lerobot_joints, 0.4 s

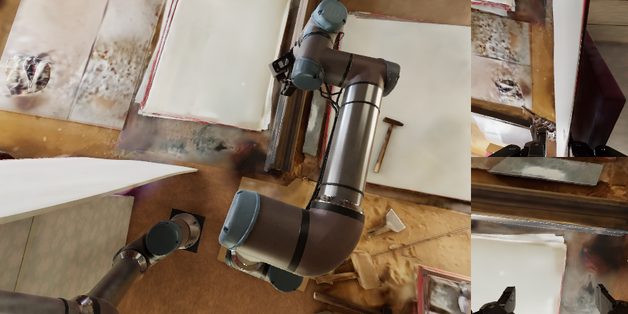R joints 85 -69 75 -93 -76 -102, 642 -80 388, -3 25 -97, -99 -11 0, 88. L joints 136 -106 49 -67 -70 -48, 59 603 887, 12 63 -77, -97 -10 -24, 21. Camera 213 -87 1136, 16 15 -98, 23 -97 -11
{"right_j1.pos": 84.6, "right_j2.pos": -69.0, "right_j3.pos": 75.4, "right_j4.pos": -93.0, "right_j5.pos": -75.9, "right_j6.pos": -101.7, "right_grip.pos": 100, "left_j1.pos": 135.6, "left_j2.pos": -106.5, "left_j3.pos": 48.8, "left_j4.pos": -66.9, "left_j5.pos": -69.7, "left_j6.pos": -47.9, "left_grip.pos": 24}

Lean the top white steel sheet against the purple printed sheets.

{"right_j1.pos": 84.6, "right_j2.pos": -69.0, "right_j3.pos": 75.4, "right_j4.pos": -93.0, "right_j5.pos": -75.9, "right_j6.pos": -101.7, "right_grip.pos": 100, "left_j1.pos": 136.9, "left_j2.pos": -101.3, "left_j3.pos": 36.9, "left_j4.pos": -60.7, "left_j5.pos": -70.4, "left_j6.pos": -46.8, "left_grip.pos": 24}
